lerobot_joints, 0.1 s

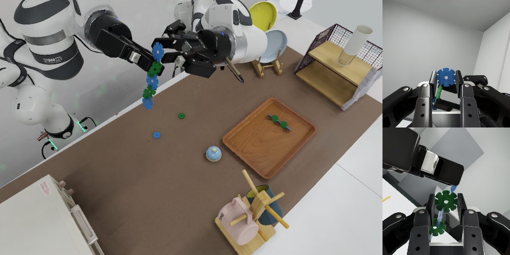R joints 53 -29 -22 -117 -107 147 48, 562 -204 635, 100 5 6, 0 -69 73, 32. L joints -38 25 -7 -64 -119 125 91, 568 -179 661, 2 -90 43, -96 11 27, 32. Camera 877 -376 957, -42 36 -83, 65 76 -1
{"right_j1.pos": 53.1, "right_j2.pos": -29.4, "right_j3.pos": -21.8, "right_j4.pos": -117.1, "right_j5.pos": -106.9, "right_j6.pos": 147.1, "right_j7.pos": 48.3, "right_grip.pos": 37, "left_j1.pos": -37.9, "left_j2.pos": 24.6, "left_j3.pos": -7.0, "left_j4.pos": -64.4, "left_j5.pos": -118.8, "left_j6.pos": 125.1, "left_j7.pos": 90.8, "left_grip.pos": 36}

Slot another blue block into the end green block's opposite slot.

{"right_j1.pos": 53.1, "right_j2.pos": -29.4, "right_j3.pos": -21.8, "right_j4.pos": -117.1, "right_j5.pos": -106.9, "right_j6.pos": 147.1, "right_j7.pos": 48.3, "right_grip.pos": 0, "left_j1.pos": -37.9, "left_j2.pos": 24.6, "left_j3.pos": -7.0, "left_j4.pos": -64.4, "left_j5.pos": -119.0, "left_j6.pos": 125.1, "left_j7.pos": 91.2, "left_grip.pos": 0}
